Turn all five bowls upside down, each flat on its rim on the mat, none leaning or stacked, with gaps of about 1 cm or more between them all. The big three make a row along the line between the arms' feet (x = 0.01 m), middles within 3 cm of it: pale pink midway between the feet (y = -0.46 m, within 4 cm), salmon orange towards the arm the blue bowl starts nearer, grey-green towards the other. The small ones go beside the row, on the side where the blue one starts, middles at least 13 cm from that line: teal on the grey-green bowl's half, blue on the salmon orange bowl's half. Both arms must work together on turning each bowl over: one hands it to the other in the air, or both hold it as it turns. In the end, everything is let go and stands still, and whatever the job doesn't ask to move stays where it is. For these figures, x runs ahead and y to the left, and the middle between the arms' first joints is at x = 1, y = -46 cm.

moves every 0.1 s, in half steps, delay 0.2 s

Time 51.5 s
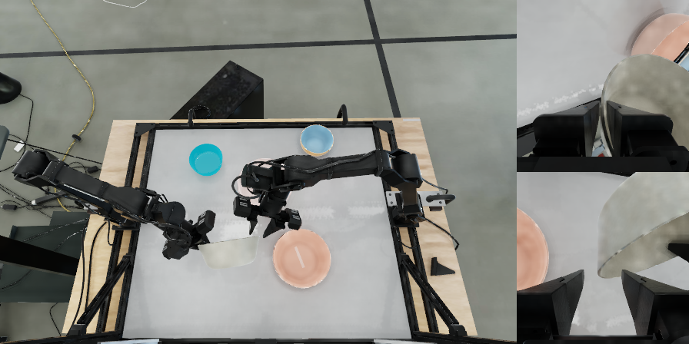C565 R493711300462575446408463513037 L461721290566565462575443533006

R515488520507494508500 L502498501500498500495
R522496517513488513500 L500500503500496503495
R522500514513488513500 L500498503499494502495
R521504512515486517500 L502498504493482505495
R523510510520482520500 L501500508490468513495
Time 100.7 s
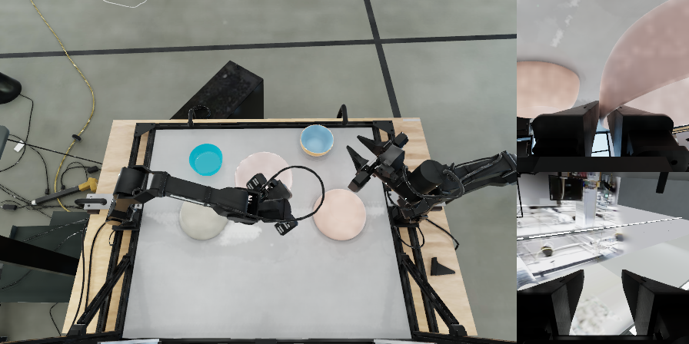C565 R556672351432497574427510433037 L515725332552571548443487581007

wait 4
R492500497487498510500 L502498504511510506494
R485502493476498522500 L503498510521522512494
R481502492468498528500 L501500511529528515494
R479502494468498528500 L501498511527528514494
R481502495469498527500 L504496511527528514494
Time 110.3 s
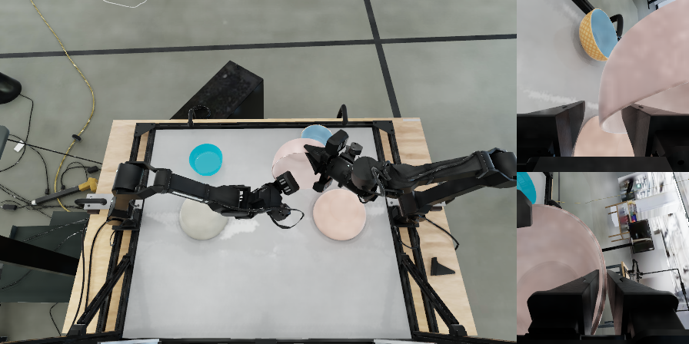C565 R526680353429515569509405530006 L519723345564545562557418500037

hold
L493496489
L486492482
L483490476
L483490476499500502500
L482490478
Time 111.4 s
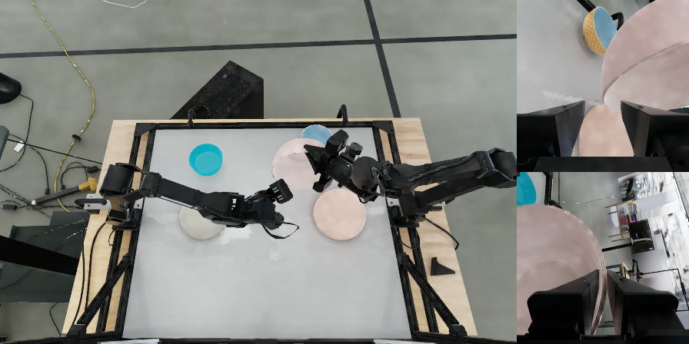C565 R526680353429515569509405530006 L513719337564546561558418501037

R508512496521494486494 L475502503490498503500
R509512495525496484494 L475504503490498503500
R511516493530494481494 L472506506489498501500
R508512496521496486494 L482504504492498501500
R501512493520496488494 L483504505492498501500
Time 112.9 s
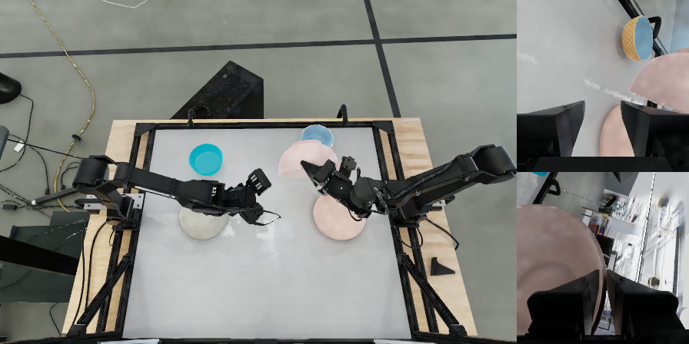C565 R523688344426505568476405481006 L496722340558563551561424525037

R482510481513502490494 L473506509484498500500
R487506487509500495494 L482504506492498501500
R487506487509500495494 L482506506492498501500
R485508483508500493494 L477508507488496499500
R480508480509502492494 L471508511486496499500
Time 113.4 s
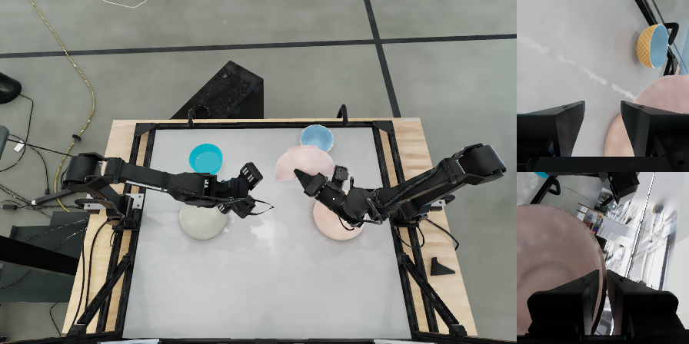C565 R519690340427503568471408473006 L490723342556569546561428534037

R480508480511502493494 L473508509486496499500
R480508480511502493494 L474508510486496499500
R485508486508500493494 L479506507490496500500
R485506486507500495494 L479506507489496501500
R482508484508502493494 L475508509486496499500
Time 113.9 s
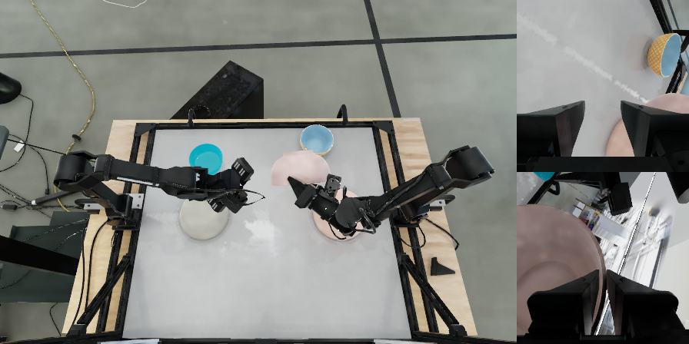C565 R515692335428502569465413465006 L484725345555573540559432544037

R479508478509502492494 L473508512484496498500
R479510481508502493494 L473508509484496498500
R479508481509500495494 L474506510487496497500
R487506487505500497494 L483506505491498498500
R487506487507500495494 L483506505491496498500
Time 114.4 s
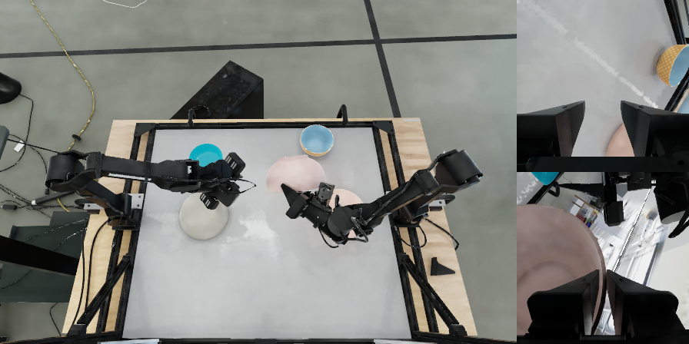C565 R510694330428501570460418460006 L478726347555577532556437554037

R482508484507500495494 L479506507487496497500
R479510481508500493494 L474508510484494498500
R479510481508500493494 L471508511484494498500
R481510482508500493494 L473508509485494496500
R487508487505500497494 L482506506490496497500
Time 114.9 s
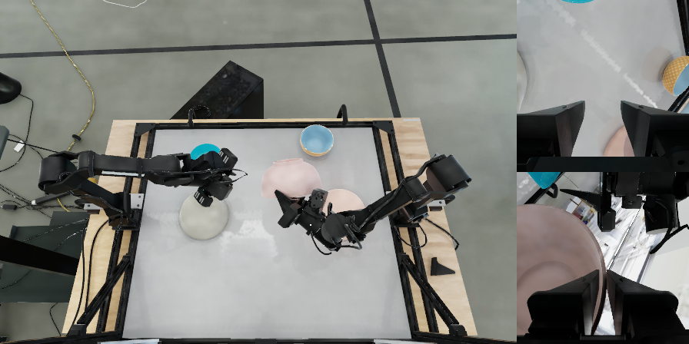C565 R505696326428500569456422455006 L472728349555579527552443563037

R487508487504500498494 L483506505490498497500
R483510486505500497494 L478506508488496496500
R478512483507500495494 L474508510484494495500
R478512483507500495494 L475506509484496495500
R480510484505498497494 L477506507485496496500
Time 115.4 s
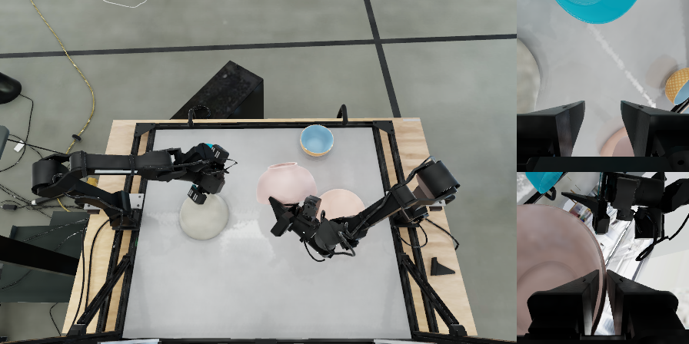C565 R501698322428499569454426451006 L467729351557580520548448571037

R481512485505498497494 L475506509487494495500
R478514486 L474508510485494493500
R478514486504498498494 L474508510485494493500
R478514486504496498494 L474506510485494493500
R483512489 L479506507488496496500
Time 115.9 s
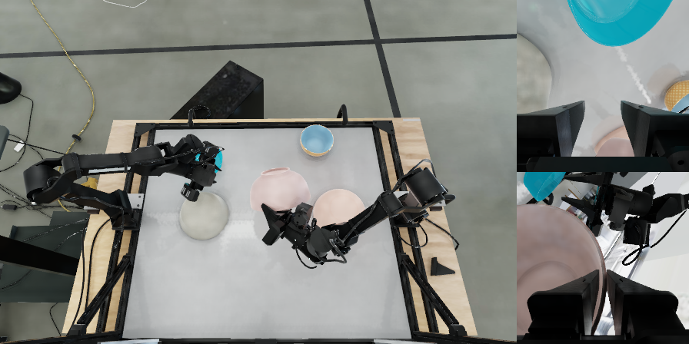C565 R496702319427498569453429448006 L461731354560579512541456580037

R480514490501496498494 L478504508488496493500
R479516488 L477506507488496493500
R479518491501496498494 L474508510486494492500
R481516492502496501494 L478506508488494493500
R483514492502494501494 L479504507488494493500
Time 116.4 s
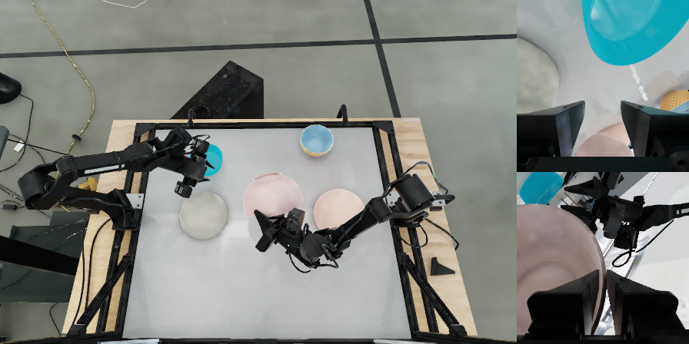C565 R491706316425498566454430445006 L455732356564577506535464586037

R489510494 L486502505492498497500
R491508495 L488504506492498497500
R488510496500498500494 L488504506494498495500
R488510496 L485504506494496495500
R488510496499496502494 L486504505492496497500
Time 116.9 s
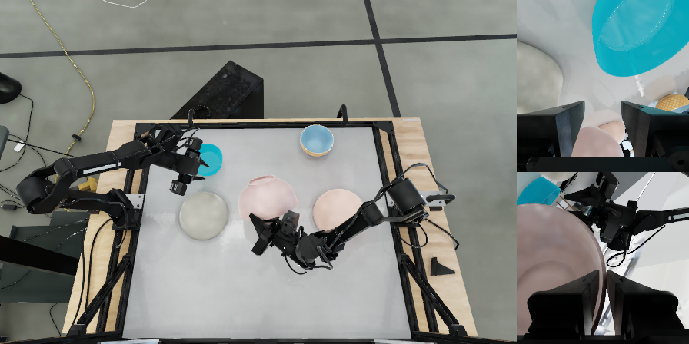C565 R488708314423497564456430444006 L451733358567574503530469590037

R489510494 L489502504492496497500
R491508495 L489502504494498495500
R493504499 L493504502
R496502499 L493502502497498498500
R496504499 L493504502
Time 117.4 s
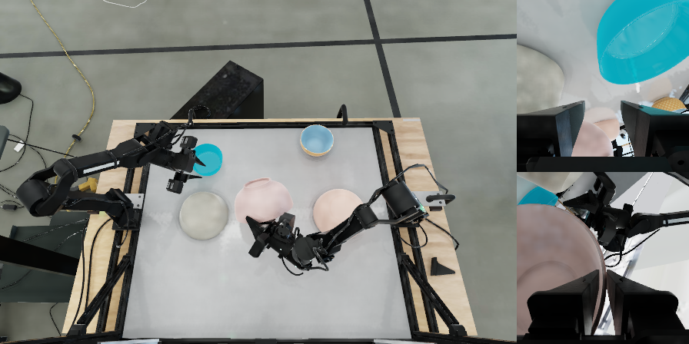C565 R485710313422497562458429443006 L448734359570572501527473592037

R495504496500498500494 L492502504497498498500
R496504499 L492502504495498496500
R497504498 L490502503495498496500
R496506499 L492502504495498496500
R496504499500498500494 L492504501495498496500
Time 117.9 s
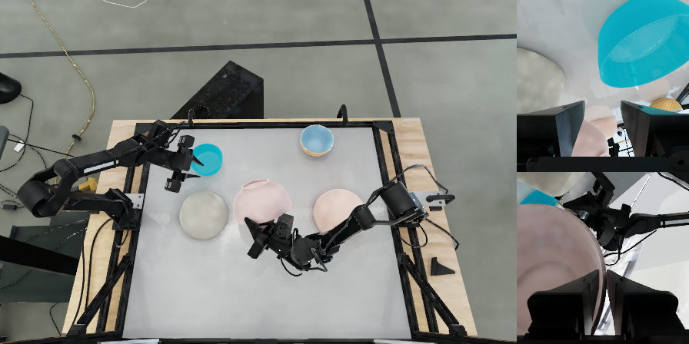C565 R484711313421497561458430443006 L446734360571570500525475594037

R496506499 L492502504495498496500
R496504499 L492502504
R497506498 L492502504497498498500
R497504498 L493502502
hold
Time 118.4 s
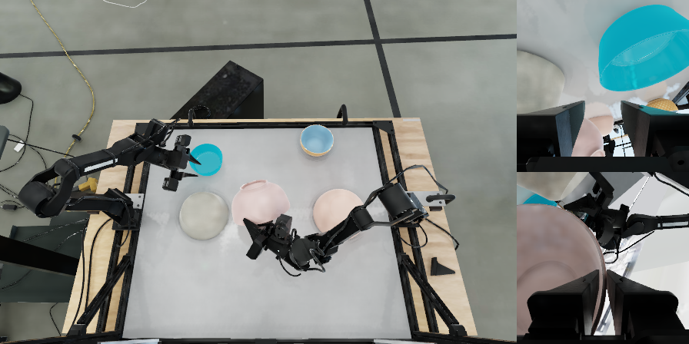C565 R483712312421497561458429443006 L444734360573568499523478595037

hold
hold
hold
R500504500502498501494 L504510501
R502510501 L508518503
R502514501502498501494 L507522501
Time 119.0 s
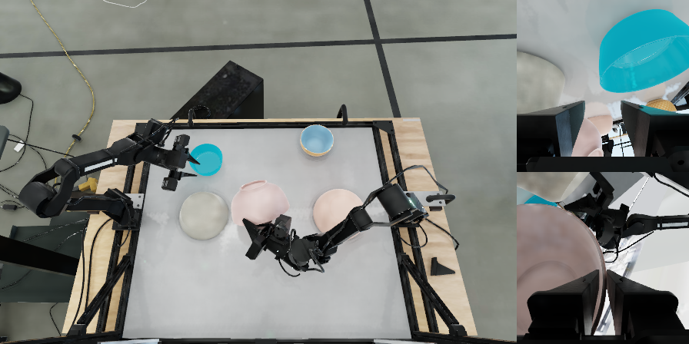C565 R483713312420497561459429442006 L444735361573568498522478595037

R502512501 L506518502
R502512501500498500494 L506518502
R502508501 L506516502
R502508501 L504510501
R502508501503498500494 L503510500
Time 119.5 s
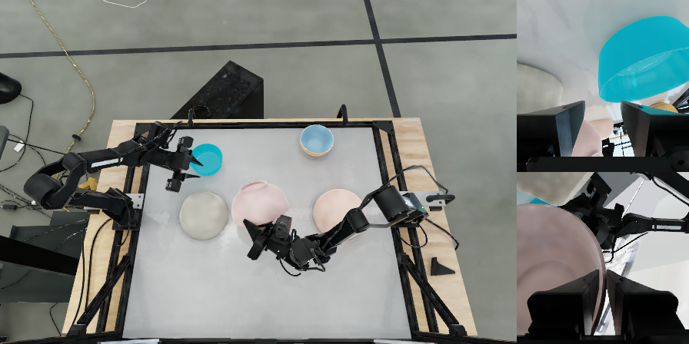C565 R483715312419496559460429441006 L446740361573568498522478595037

R500508500 L503510500
R500508500 L503512500
R500506500 L503510502
R502504501 L504510501
R502506501502498501494 L503510500
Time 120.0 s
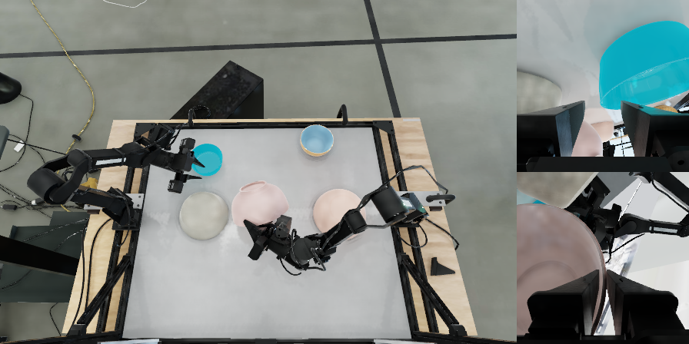C565 R484717312419495559461430441006 L447742361573568498523478595037

R501506498 L503510500
R500508500 L502508501
R500506500 L503508500
R502506501 L503510500
R502506501 L503510500
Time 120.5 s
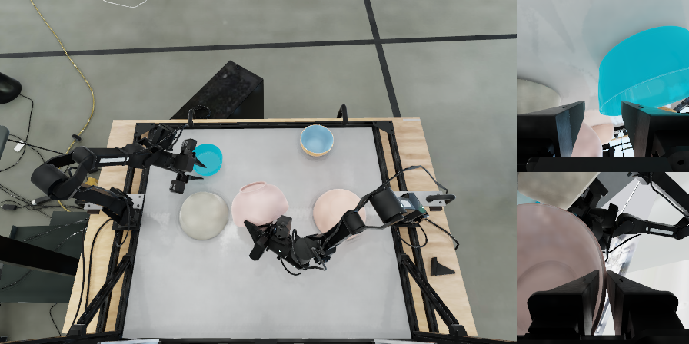C565 R484718312419494558462430440006 L448744362573568498522478595037

R500506500500498503494 L503510502
R500506500 L503510502
R502506501 L503506500
R502504501
R501504498
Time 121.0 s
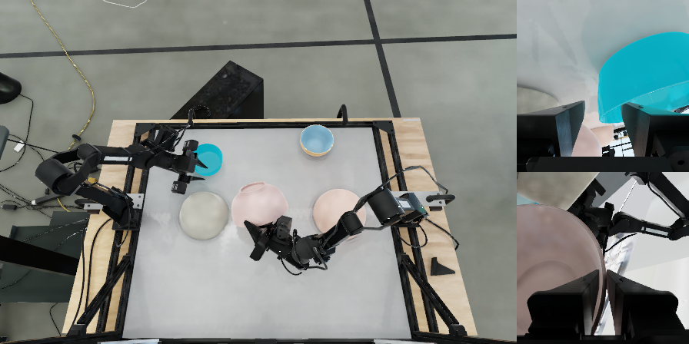C565 R484718312418493557464429439006 L448746362573568498522478595037

R500504500
R502506501
hold
R509504495499500494540 L498500499497500500463
R520506488499500492540 L499498502498500499463
R525504484499502492540 L500498500500500500476
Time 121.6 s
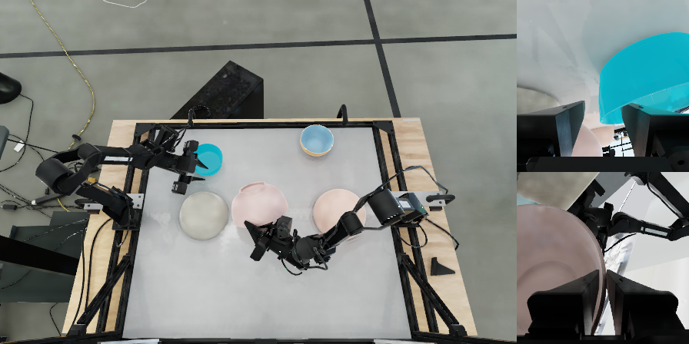C565 R484719312418494557463430439013 L448746362573568498523478595025

R525500481498500493536 L500498500500500500494
R525500481499500492523 L500498500500500500494
R524502483498500493511 L502498501500500500494
R518500486
R517502488501500493500 L500488500
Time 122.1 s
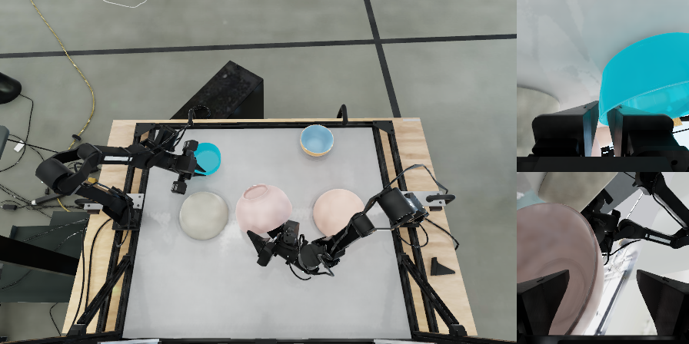C565 R491721308418501557457432440069 L448746362573568498522479595007

R520506485503500490500 L498476499
R521508483503500490500 L499468502
R522508484503500490500 L502470501
R518510486506500489500 L503470500
R515516487508498486500 L503472500
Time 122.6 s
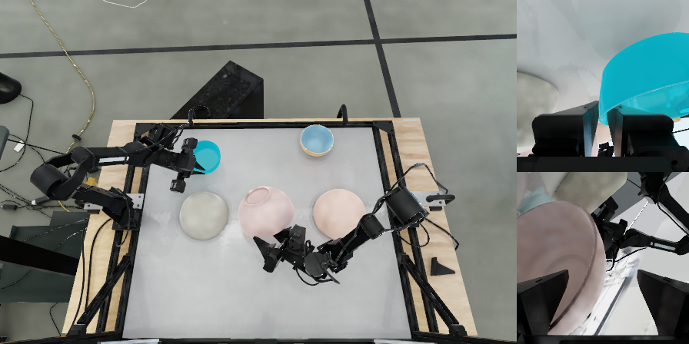C565 R495723304418507557452438438069 L448741362573568498522479595007

R514518485510498485500 L504472501
R509512492506500489500 L504480501
R507514495506498489500 L507484498
R506518492508496486500 L513478500
R507526491510496480500 L514474498
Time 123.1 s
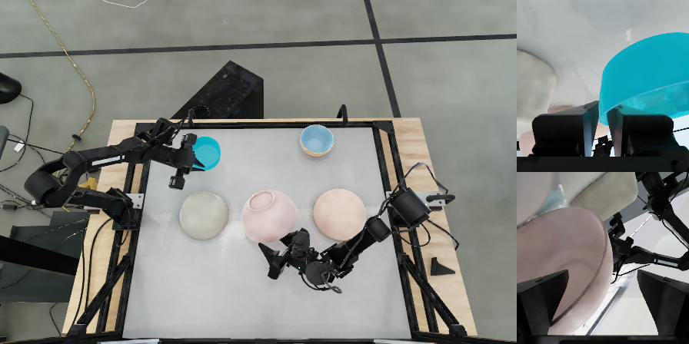C565 R498727302419512557446447434069 L449735362573568498522479595007

R506518492508498486500 L511482499
R505516494508498486500 L514484498
R506522492508496483500 L520484498
R507526491510494480500 L522480497
R503516492507496485500 L516486500
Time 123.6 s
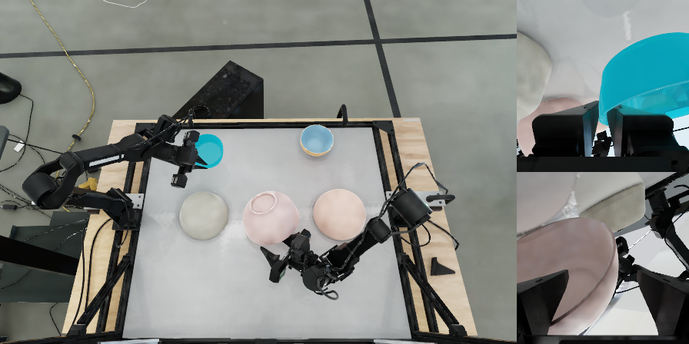C565 R500733300420520556441462429069 L453730361573568498522479595007

R503518492507496485500 L517488498
R505522494508494481500 L521488499
R506524492509494479500 L525484497
R504514495505496487500 L514492498
R504516495504496488500 L516492500
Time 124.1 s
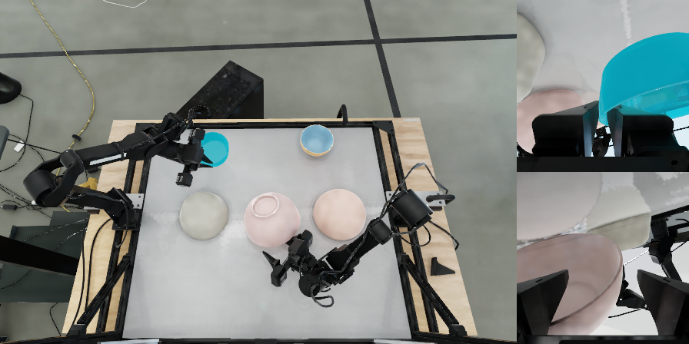C565 R502739299421529555439478424069 L459726361573568498523479595007

R505522494506494482500 L521488499
R507526491507492478500 L525484497
R505514494504494485500 L514490498
R505514494504494485500 L506496499
R509520492503492480500
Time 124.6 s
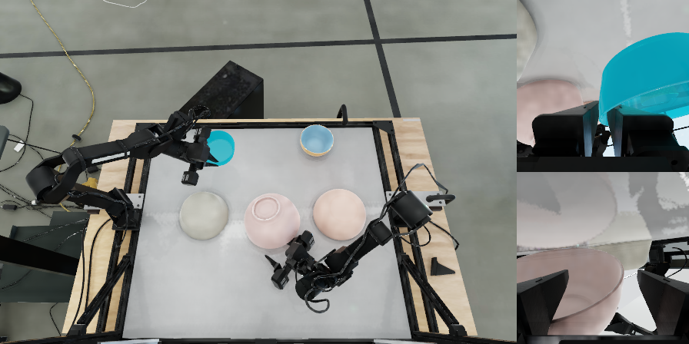C565 R504745298424538553440491420069 L463723360573568498523479595007

R508516493501494483500
R510510490495496483500
R515508487490496480500
R521504483485496473500
R521502483481498472500
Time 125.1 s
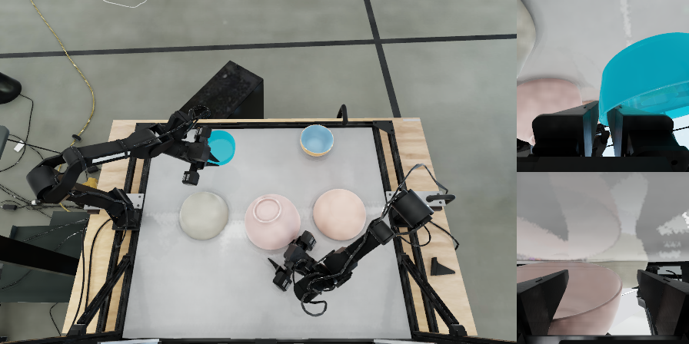C565 R507749296429551549443500418069 L463724360573568498522479595007

R518500486478500470500
R514500488476500469500
R509498492479500471500
R506496492482500478500
R506486492489500489500
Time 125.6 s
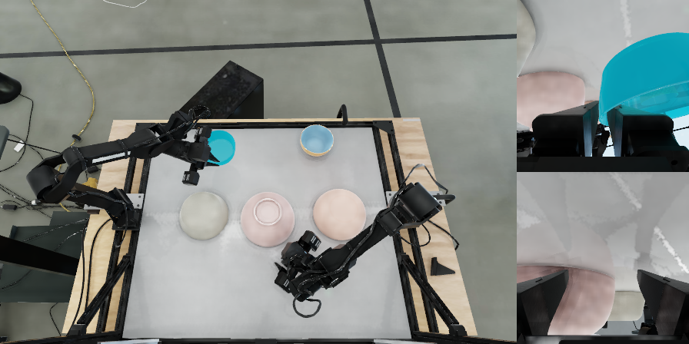C565 R512750293446575538443501418069 L463723360573569498522479595007

R507482491
R506480492
R505482491
R503482492
R505486494
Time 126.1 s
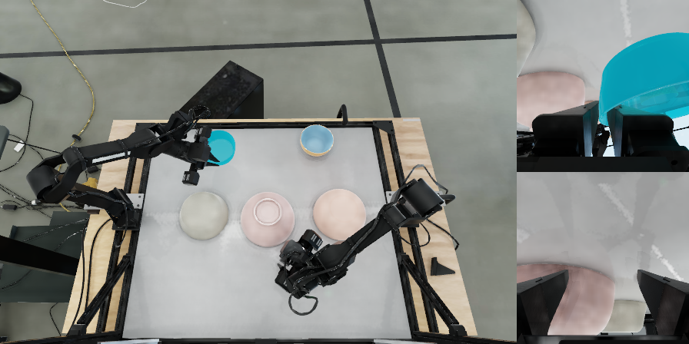C565 R514747292450580534443500418069 L463724360573569498522479595007

R505486494
R505488497
R502488494
R502490497
R502488497
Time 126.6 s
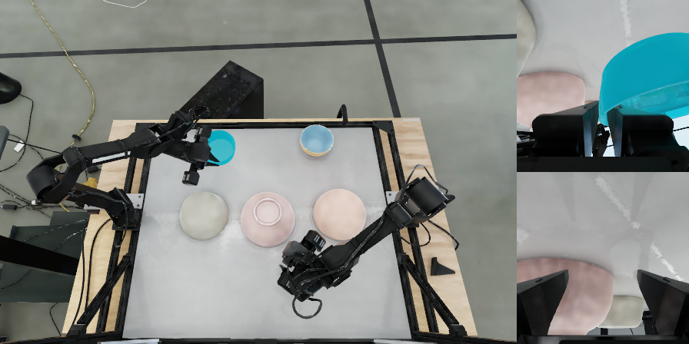C565 R515744291450580534443500418069 L463724360573569498522479595007

R504488495
R502488494
R502490494
R501490496
R501488496498500499500
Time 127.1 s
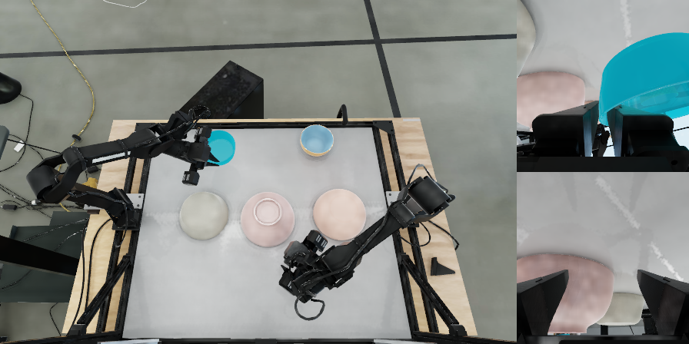C565 R516742290450580534443500418069 L463724360573569498522479595007

R504488495
R502488497
R502492497
R500494497
R498496496
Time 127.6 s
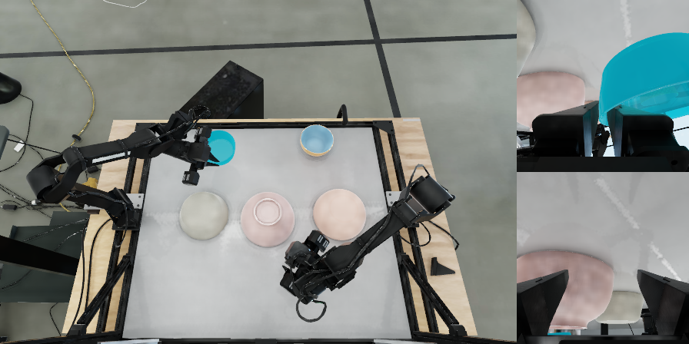C565 R517740290451580534443500418069 L463724360573569498522479595007

R500496497
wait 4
L503500502504500498494
L506500505517504498494
L511504509530510498494
L517500511545514497494
L523496513556516496494
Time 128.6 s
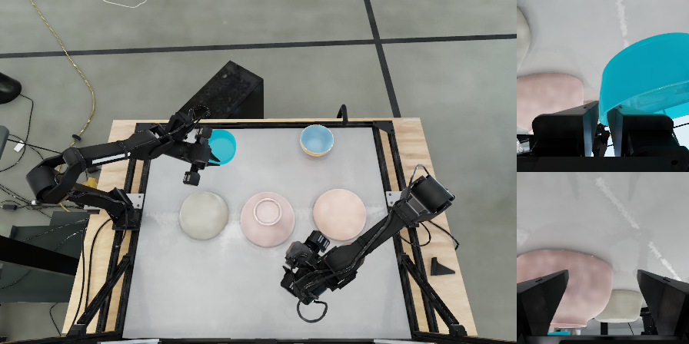C565 R517740289451580534443500418069 L464724361574568503525469592007

L526490515565514495494
L525482517573514494494
L524470511576512494494
L522460507579508493494
L516454502576504494494
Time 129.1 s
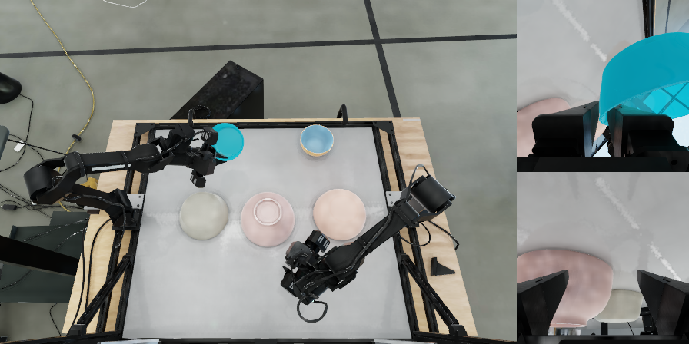C565 R517740289451580534443500418069 L471720365579555529533424556007

L507450498573500494494
L501446493567496492494
L493446492560492491494
L486450489551490494494
L482458491542490495494
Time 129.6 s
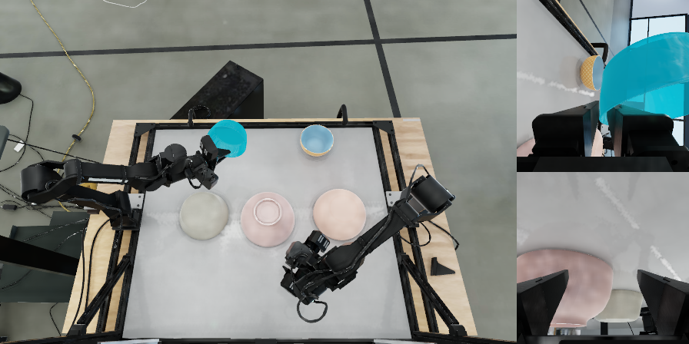C565 R517740289451580534443500418069 L473708364581523553527404501007

L482468491531490496494
L483478492522492497494
L489488494512494497494
L496498499
hold
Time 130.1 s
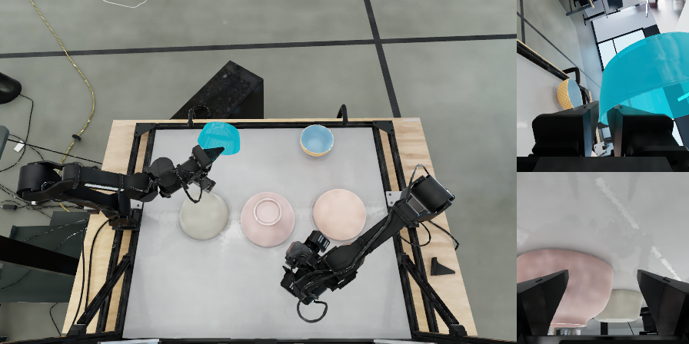C565 R517740289451580534443500418069 L469700362578505563524405478007

hold
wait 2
R489494501495504506500
R458472508488518521500
R422442522476534540500
R390408541466550560500
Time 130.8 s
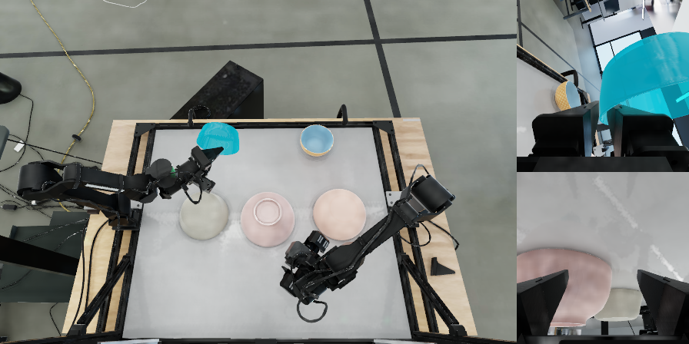C565 R514738289448579533440494420069 L469700362578504563524405478007

R375380562458562574500
R374352587451570586500
R384332610447572593500
R406322630448570596500
R435322635449564595500
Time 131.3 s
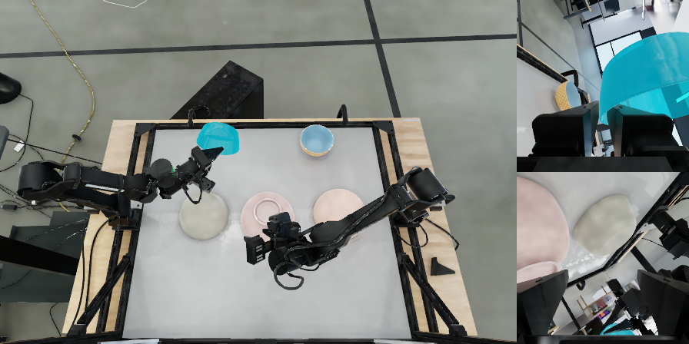C565 R484706307425549545436429472069 L469700362578504563524405478007

R463334631454556588500
R486358616462546577500
R500394591473534560500
R505436555485520539500
R503474522495508516500
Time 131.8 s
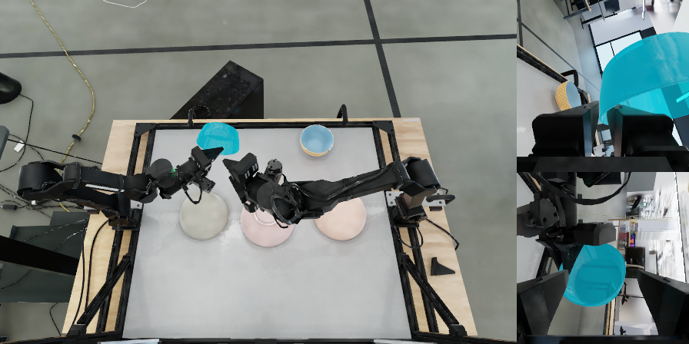C565 R475668338429515568500402521069 L469700362578504563524405478007

R500496503
hold
hold
hold
hold
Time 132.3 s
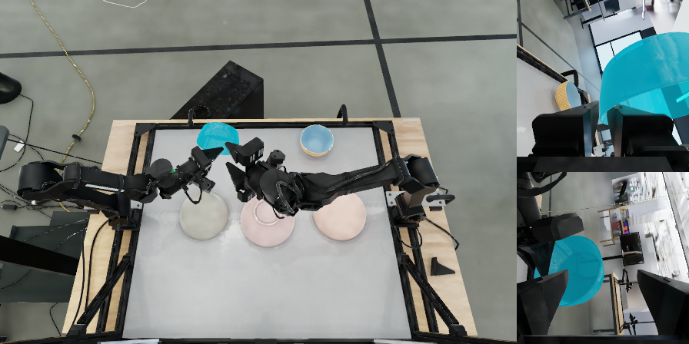C565 R475665341430511571508403523069 L469700362578504563524405478007

R494506511503502500469
R488506521505504504469
R485508526506504505479
R486508525506504505495
R486510525505504504500
R486508525506504505500
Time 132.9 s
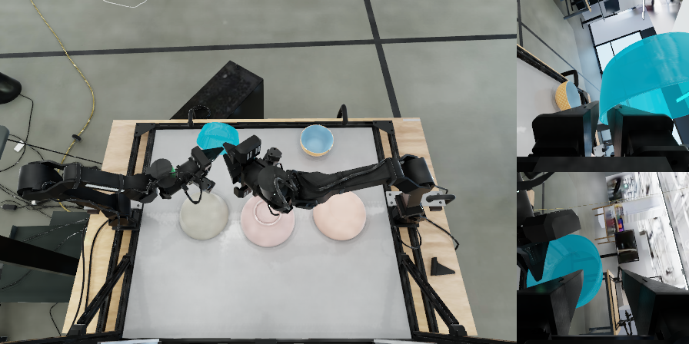C565 R473666346432507573511403519038 L469700362578504563524405478007

R486508525506504505500
R487504523506504505500
R493504512
R495502513
R493504515
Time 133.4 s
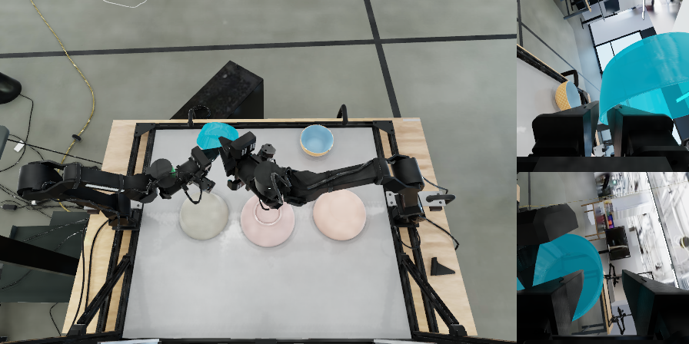C565 R470668351434501575515402514038 L469700362578504563524405478007

R492504517
R493500515500500503500
R495502513
R495502513
R496502512502502501500
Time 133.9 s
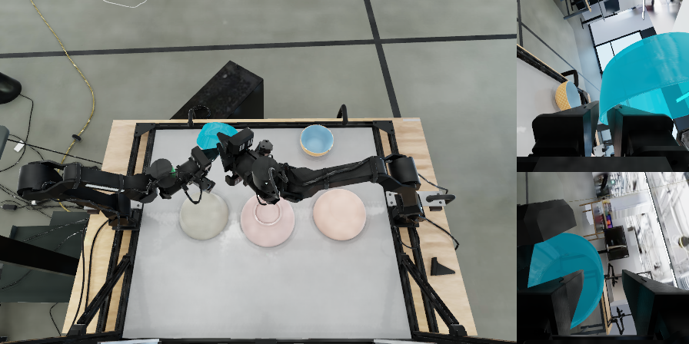C565 R469668354434500575516402514038 L469700362578504563524405478007

R495502509
R495502506
R497500510
R497498510
R495500509
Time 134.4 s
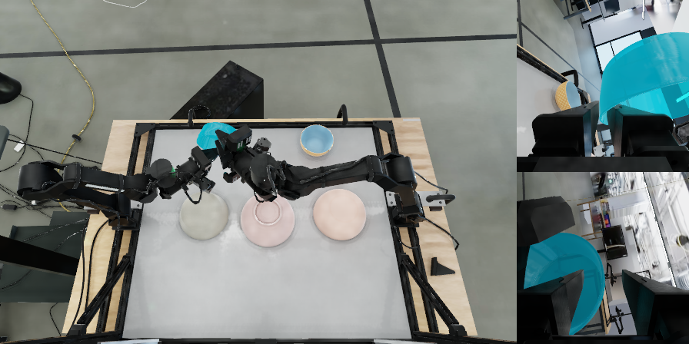C565 R468669357435499576517402513038 L469700362578504563524405478007

R495502509
R497502508
R497500508
R497500510502500501500
R495502509
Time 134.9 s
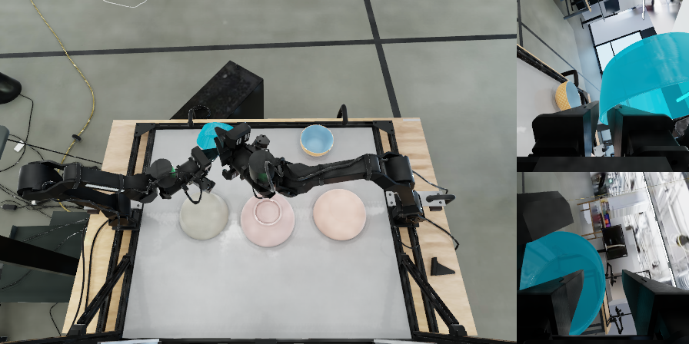C565 R467669359435499576517402513038 L469700362578504563524405478007

R495502506
R499502504
hold
hold
hold
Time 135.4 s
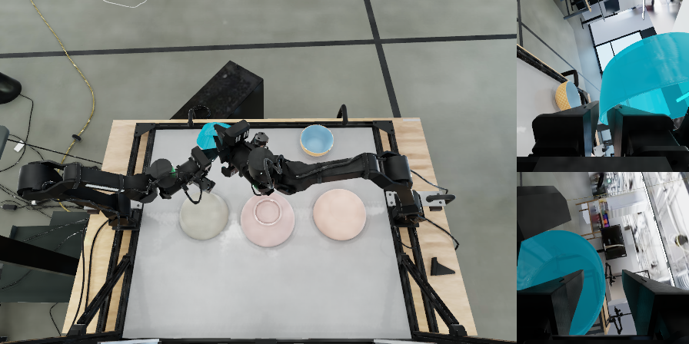C565 R466670361435499576517402513038 L469700362578504563524405478007

hold
R500498500500502500462
R500498500500502500462
R500500500500500500475
R500502500500500500493
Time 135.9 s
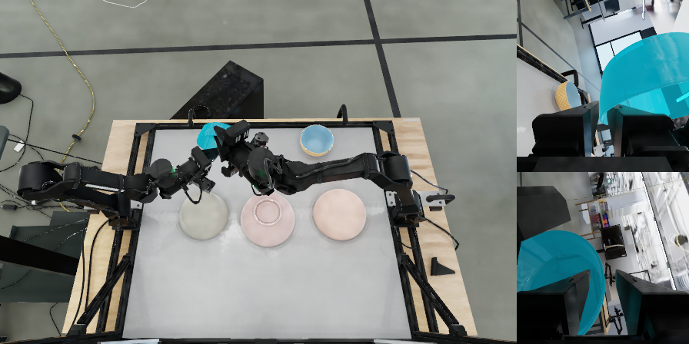C565 R466669361435499576517402513007 L469700362578504563523405478007

R500498500500500500494
R500500500500500500494
hold
hold
hold
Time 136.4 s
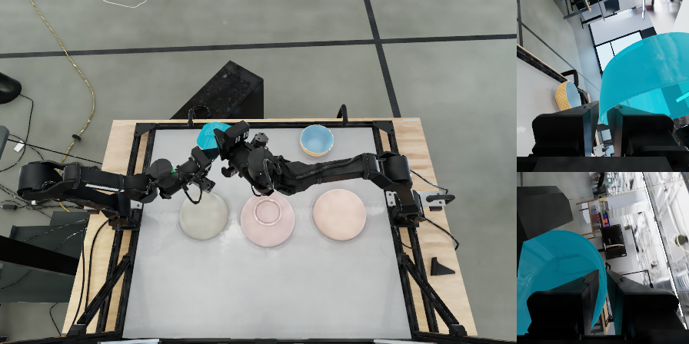C565 R466670361435499576517402512007 L469700362578505563524405478007

hold
hold
L500498500500500500532
L500498500500500500532
L500498500500500500525
L500500500500500500506
